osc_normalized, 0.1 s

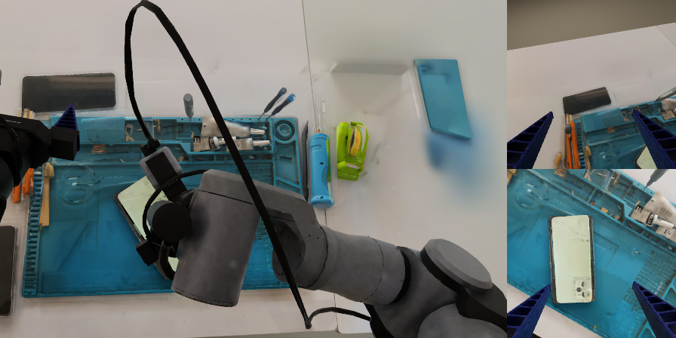R 312 21 99, 29 19 -94, 54 -84 0, 103. L 442 223 220, 81 -12 -57, -16 -99 -3, 103. Camera 166 -2 861, 28 -10 -96, -2 -100 10

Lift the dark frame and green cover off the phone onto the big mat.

[0.000, 0.019, -0.029, -0.002, -0.005, 0.001, -1.00, 0.000, 0.000, 0.000, 0.000, 0.000, 0.000, -1.00]
